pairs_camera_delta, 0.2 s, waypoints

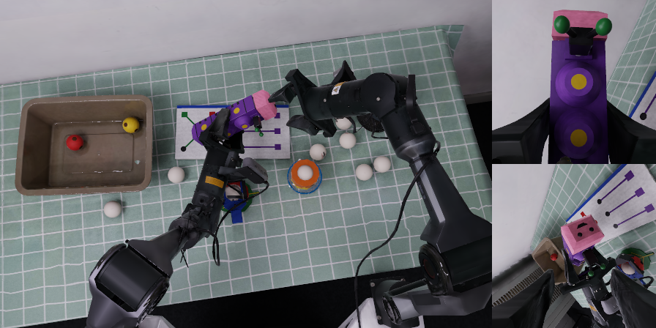R 75 -105 795, -63 2 78, 57 68 45, 55. L -31 -93 894, 26 -92 28, 45 38 81, 49. Camera 1002, 0 -23 -97

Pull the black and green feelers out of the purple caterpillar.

R: position x=-24 y=+12 z=-6 rotation rx=+6.7 ry=-1.5 rz=-10.4 grip=+1 | L: position x=-21 y=+15 z=+3 rotation rx=-5.8 ry=+9.3 rz=-5.7 grip=-11
